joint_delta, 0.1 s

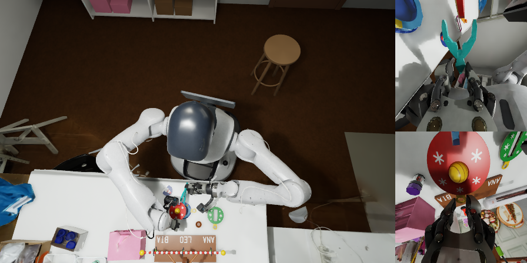R joints -134 75 142 -87 -104 -39 -45, 446 -14 130, 8 26 -96, -6 96 26, 23. L joints -38 -40 64 -137 -60 -23 7, 251 0 106, 14 -93 -33, -12 -35 93, 22. Camera 328 77 1340, -31 -8 -95, -25 97 0

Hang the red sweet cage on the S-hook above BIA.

R499499500500499501500477 L558486461497500494543478
